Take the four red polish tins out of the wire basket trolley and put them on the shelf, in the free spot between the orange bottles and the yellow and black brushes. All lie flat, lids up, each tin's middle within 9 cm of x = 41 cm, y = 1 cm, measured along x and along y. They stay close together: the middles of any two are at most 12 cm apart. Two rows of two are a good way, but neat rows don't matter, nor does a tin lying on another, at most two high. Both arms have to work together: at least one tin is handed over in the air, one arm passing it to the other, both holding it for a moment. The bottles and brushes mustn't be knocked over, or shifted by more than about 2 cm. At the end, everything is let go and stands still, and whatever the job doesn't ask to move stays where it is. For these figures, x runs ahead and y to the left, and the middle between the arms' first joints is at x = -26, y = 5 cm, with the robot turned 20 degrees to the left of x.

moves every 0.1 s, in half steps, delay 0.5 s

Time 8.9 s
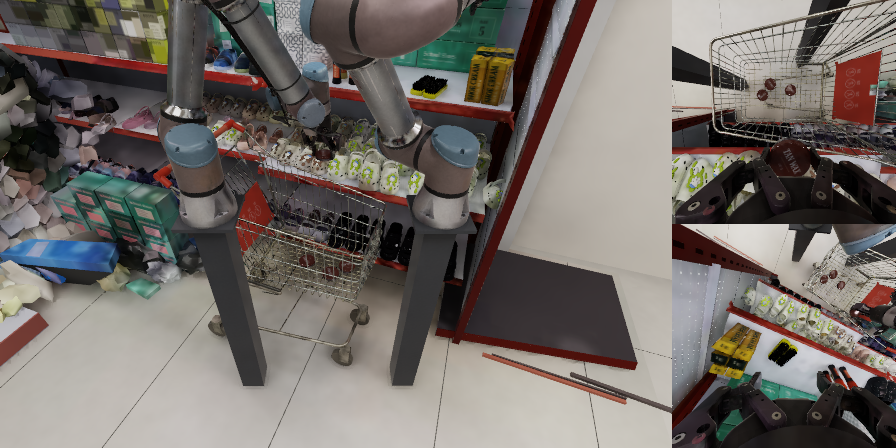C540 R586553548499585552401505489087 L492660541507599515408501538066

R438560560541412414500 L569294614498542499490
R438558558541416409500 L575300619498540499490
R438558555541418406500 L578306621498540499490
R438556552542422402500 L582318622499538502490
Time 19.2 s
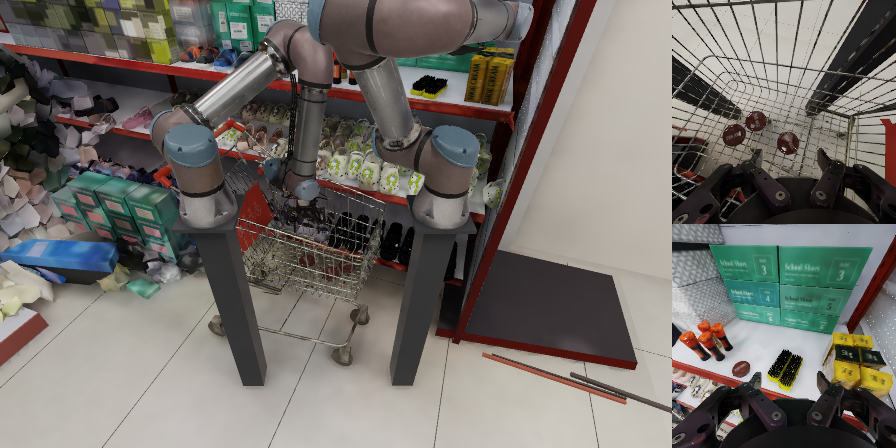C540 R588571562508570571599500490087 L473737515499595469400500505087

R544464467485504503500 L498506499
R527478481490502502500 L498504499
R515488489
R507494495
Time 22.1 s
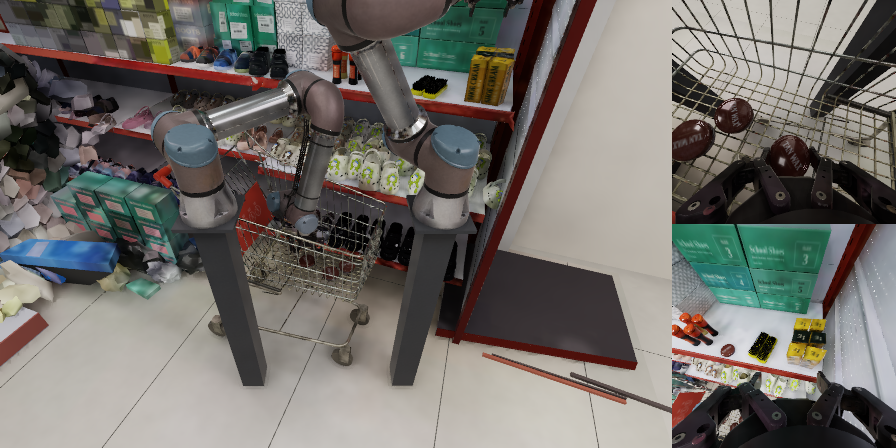C540 R609553546508587549599500483087 L472768510499594466400500503066

hold
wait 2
L502476504
L501454508
L507410514502496501490
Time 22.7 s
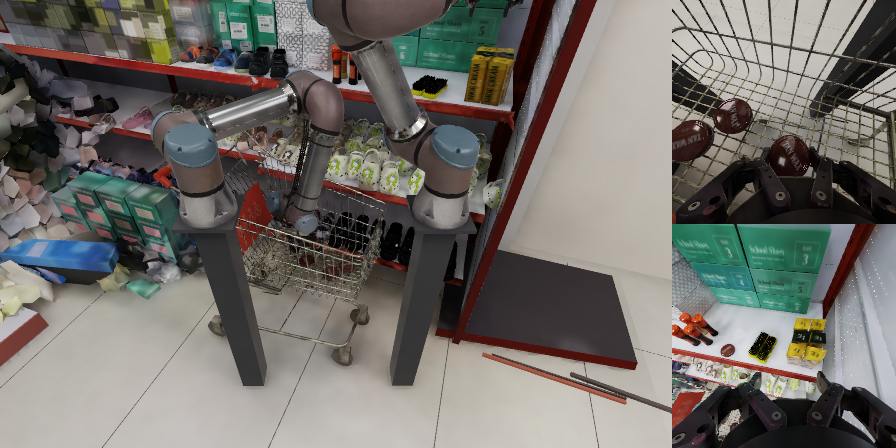C540 R609553546508587549599500483087 L472768510499594466400500503066

L511372515504492501490
L524332518507482501490
L536304520510474501490
L547286522511468499490
L553276524511464499490
L559274529508460499490
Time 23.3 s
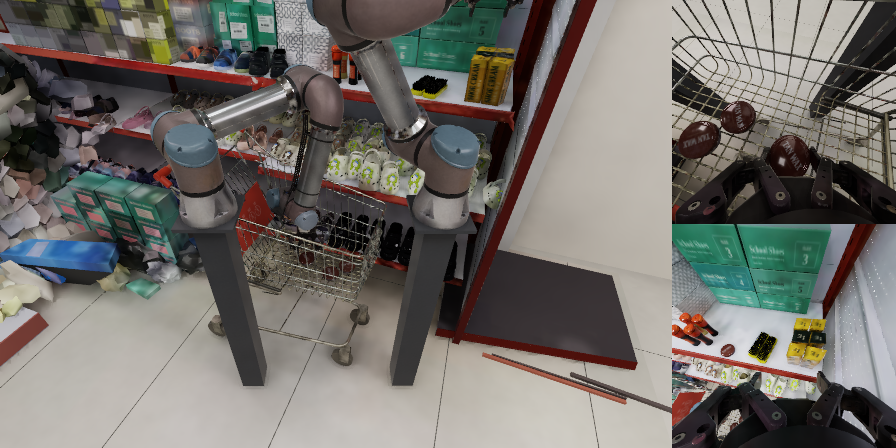C540 R609553546508587549599500483087 L473762511499594466400500503066

L564272533507458501490
L570274541504458501490
L573276547504456501490
L577278555502456501490
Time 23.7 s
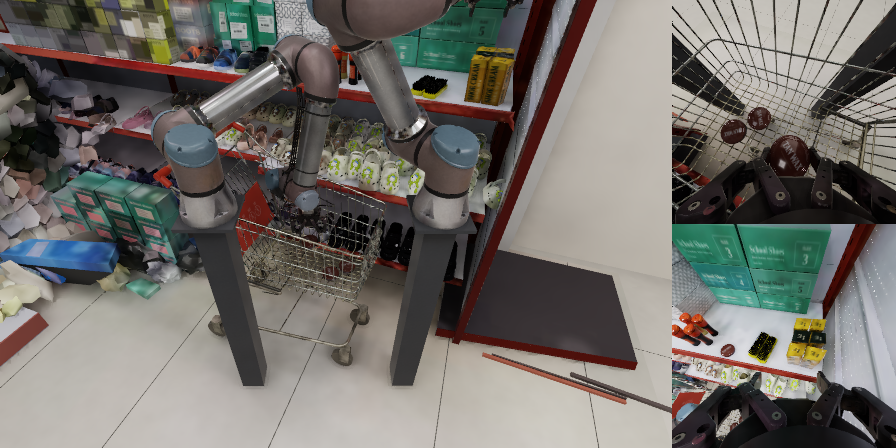C540 R609553546508587549599500483087 L477740514503595469400500493066

L579280562500456500490
L582282567498456499490
L582282573498454499490
L584284577497452497490
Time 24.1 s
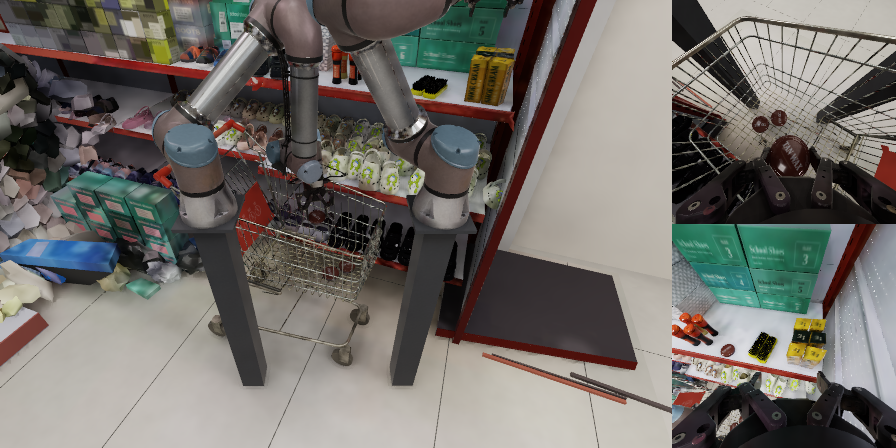C540 R609553546508587549599500483087 L485713518507596474403501476066

L587284579496452499490
L589286584496450499490
L589288586496450499490
L593290592498450499490
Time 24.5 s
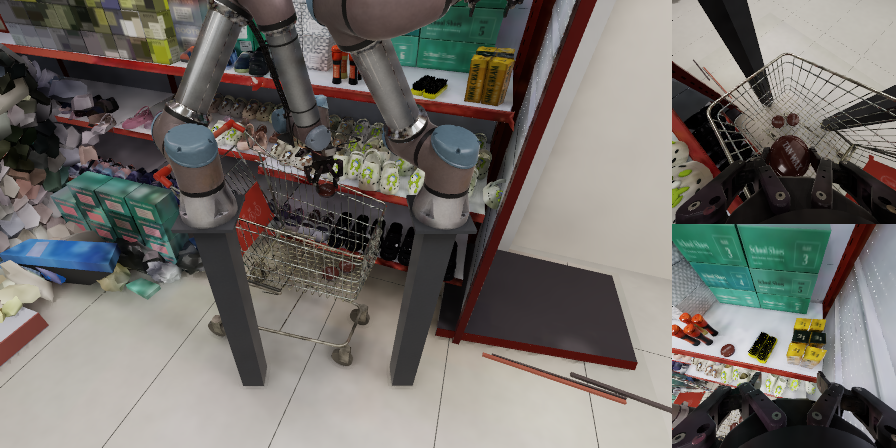C540 R610553546508587549599500483087 L495686525512596476409501459066

L593292595498448499490
L596296600498448499490
L599300605498448499490
L603306614497446497490
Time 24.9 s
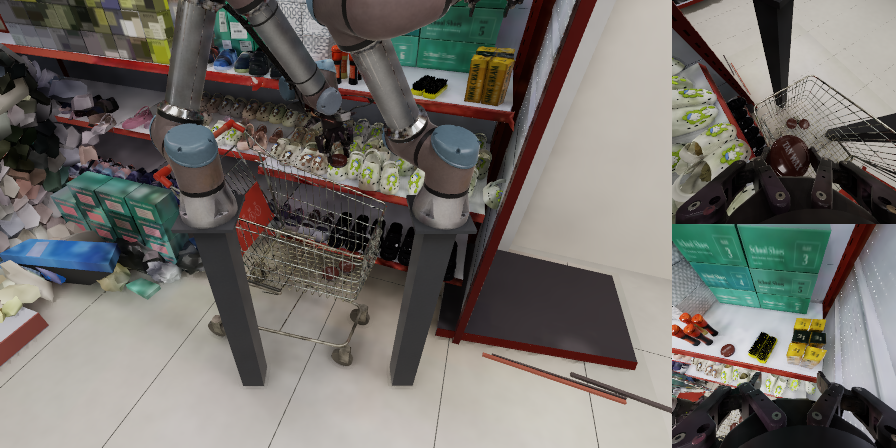C540 R610553546508587549599500483087 L506661535517596477419501441066

L605314621497446497490
L610328633497444497490
L614344644497444497490
L619374659497444497490
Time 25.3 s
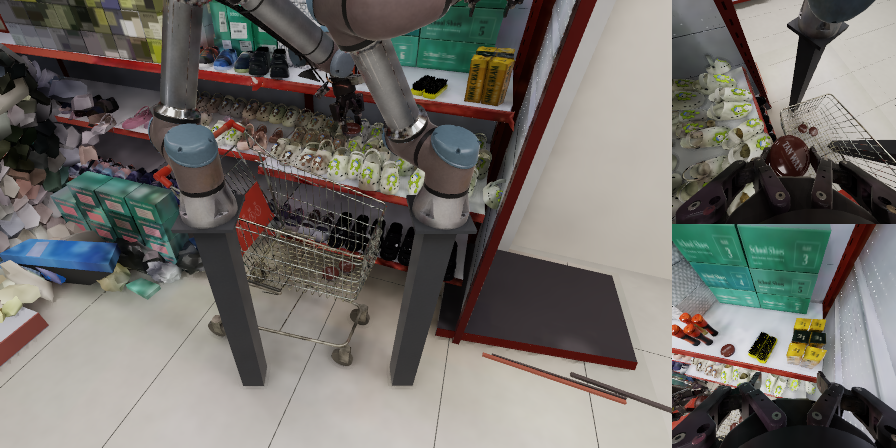C540 R610553546508587549599500483087 L517636546522596481433501425066

L623400670497442497490
L621442676498444496490
L618476679498446496490
L609510669500452497490
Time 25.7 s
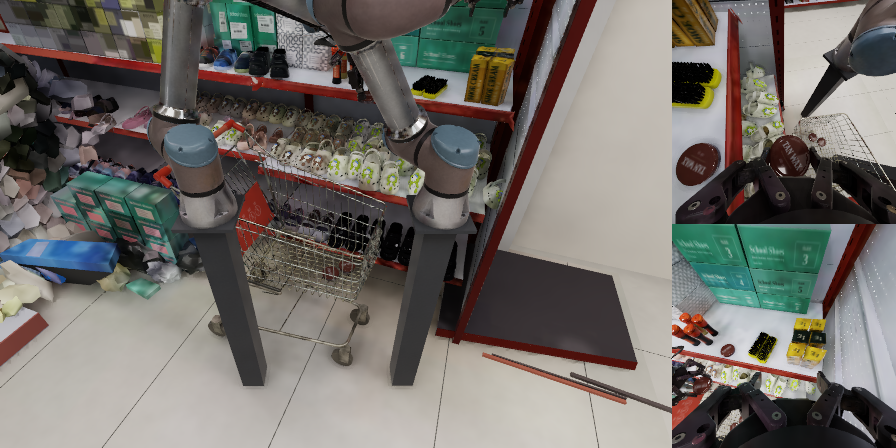C540 R610553546508587549599500483087 L530613561527595486452501412066

L598532657498458499490
L582550635498464499490
L569562616498470499490
L548568588498478499490
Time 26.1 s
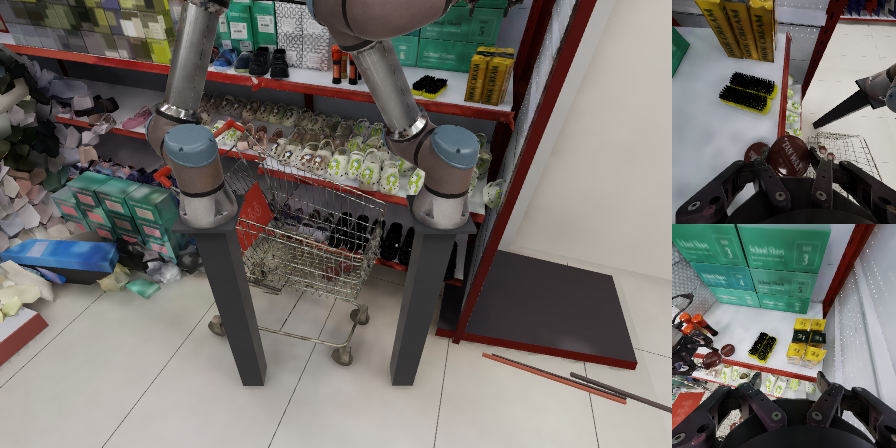C540 R610553546508587549599500483087 L547600583532594493477500403066

L534570565500486500490
L522574542500492500490
L512580526
L505574515
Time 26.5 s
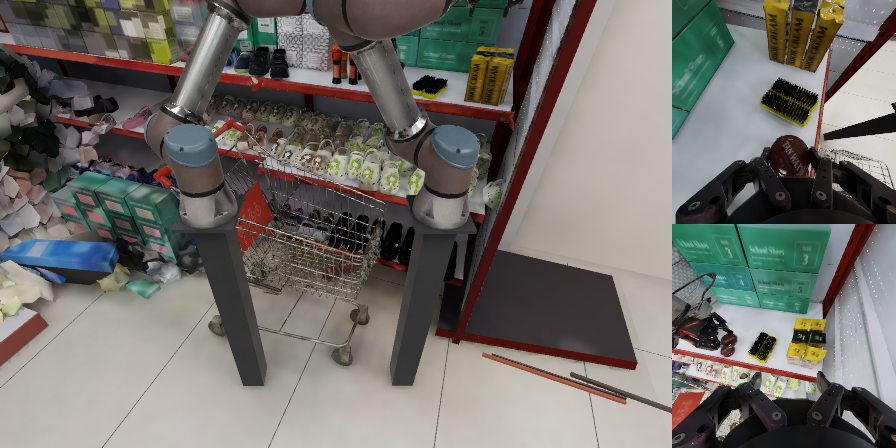C540 R610553546508587549599500483087 L558602599534594497492500400066

L501566508
L499550504
L497534503
L499520502
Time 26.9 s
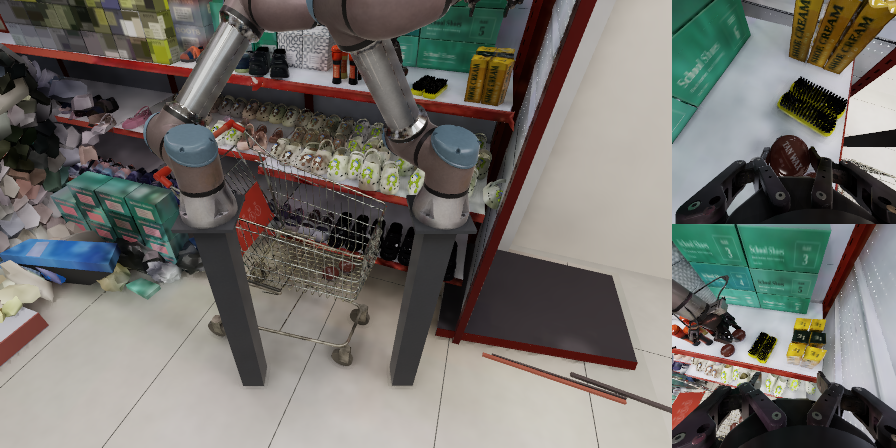C540 R610553546508587549599500483087 L563610608534594500499500400066

L499514502
L499510502
L499508502
L499506502
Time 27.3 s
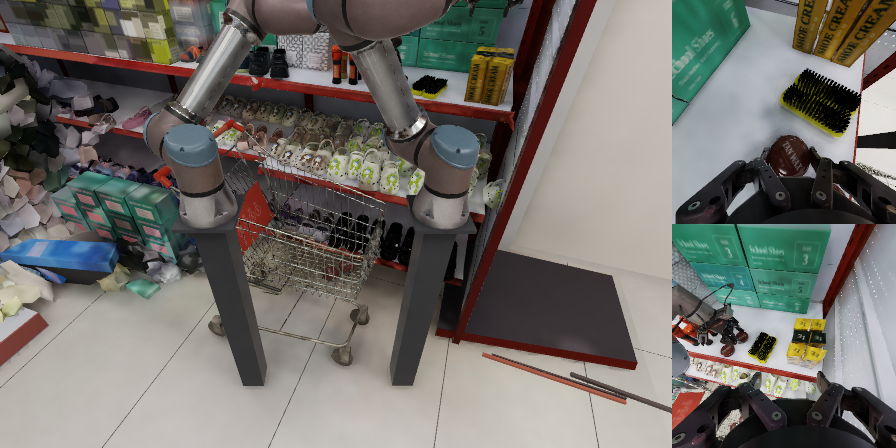C540 R610553546508587549599500483087 L564617609534594500500500400066

L499506502
L499506502
L499504502
L499504502
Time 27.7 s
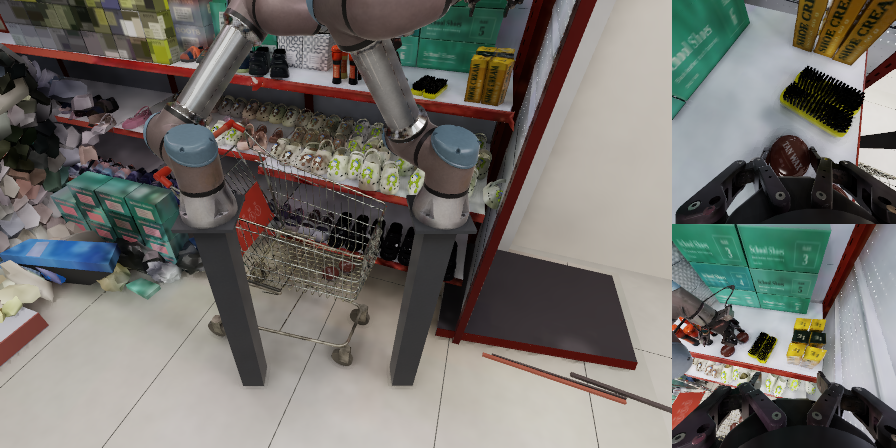C540 R610553546508587549599500483087 L564619609534594500500500400066

L499504502
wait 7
L500498500500500500522
L500496500500500500522
L500496500500500500522
L500494500500500500522
L497474500500500500515
L493454499
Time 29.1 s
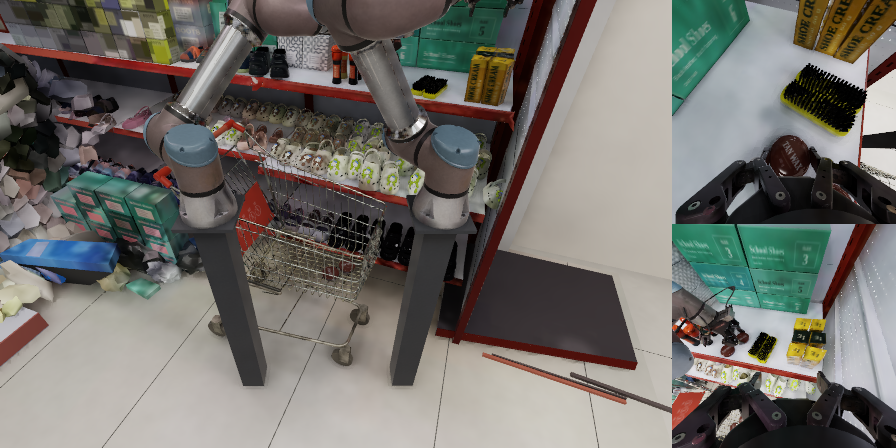C540 R610553546508587549599500483087 L563620609534594500500500400066

L488438495
L483424489
L468426454501508498500
L454430421503516500500
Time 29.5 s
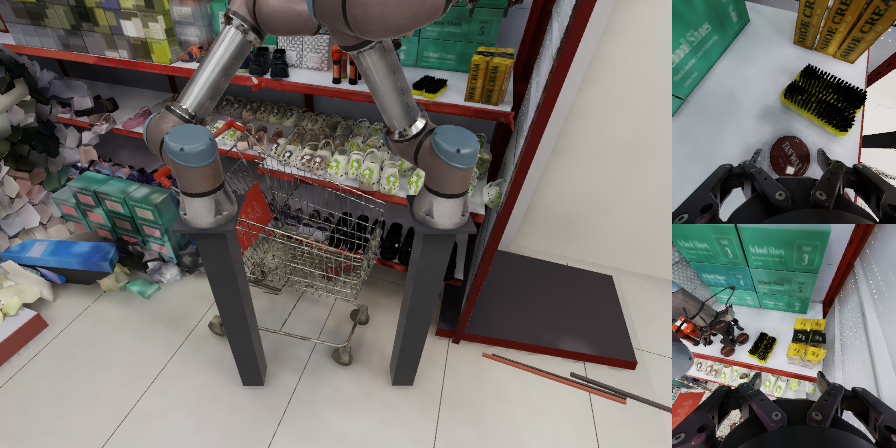C540 R610553546508587549599500483087 L563620609534594500500500400087

L435448376503526500500
L420462340503534500500
L407484313504542498500
L397504297504546498500
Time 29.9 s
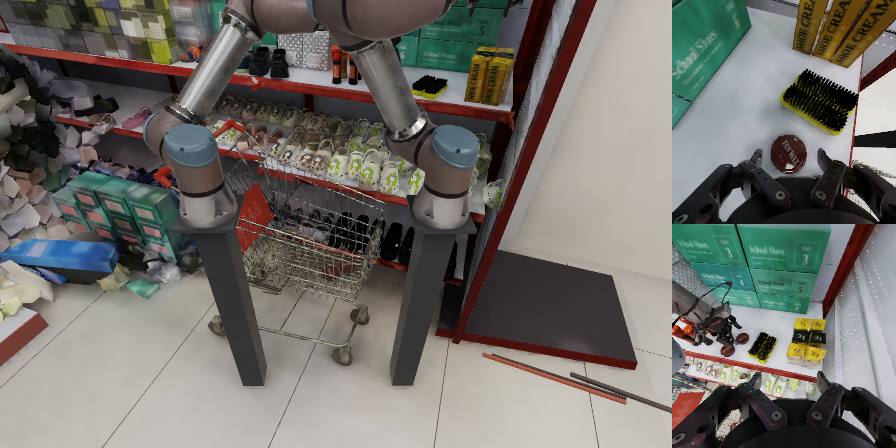C540 R610553546508587549599500483087 L562614609534594500500500400087

L392530290504550498500
L389552288504552498500
L390582296504554498500
L392604303503556497500
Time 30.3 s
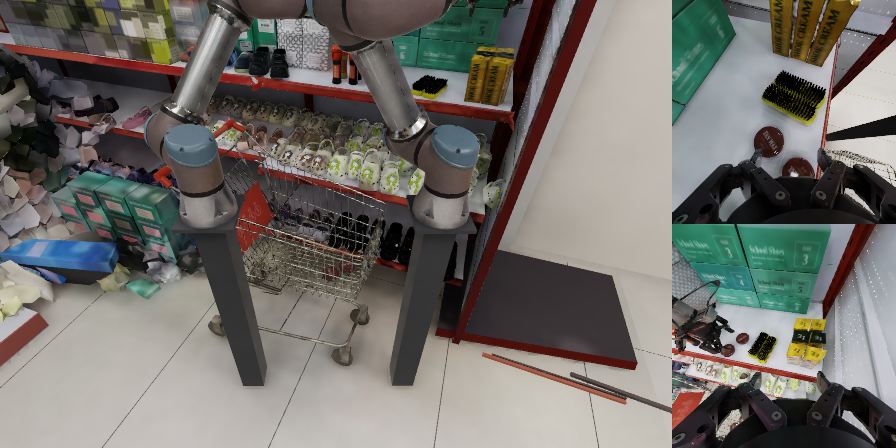C540 R610553546508587549599500483087 L554607594534594497489501401087

L397628318503558497500
L401646329500558497500
L409664344500558497500
L413678355500558497500
